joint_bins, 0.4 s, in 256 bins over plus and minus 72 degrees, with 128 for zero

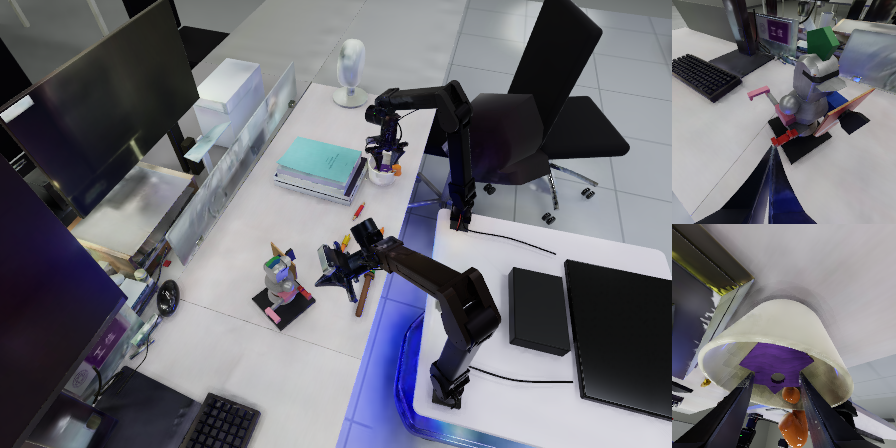R joints -27 108 82 -75 -17 20, 285 -402 64, -7 33 -94, -77 -62 -16, 49. L joints -42 91 61 -26 -58 -52, 365 168 158, 76 42 -49, 48 -88 0, 0. Camera 201 627 1023, 16 -60 -79, -97 -26 0

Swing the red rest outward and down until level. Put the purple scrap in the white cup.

128 128 128 128 128 128 21 128 128 128 128 128 128 0
